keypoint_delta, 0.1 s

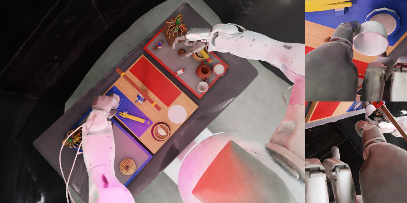R 129 859 319, -61 64 -46, 61 1 -80, 48, tips -52 -66 200, -49 -124 201, -25 -78 96, -5 -80 91, 13 -87 81. L -205 914 62, -1 100 1, -29 -1 96, 49, tips -51 67 198, -51 127 199, -27 76 99, -5 79 94, 13 84 84. Camera 1010, 0 100 9, 100 0 0

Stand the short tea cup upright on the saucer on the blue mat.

R500500500497499504502500497t500500500i500500500 L490510526506501486499501513t500499500i500500500
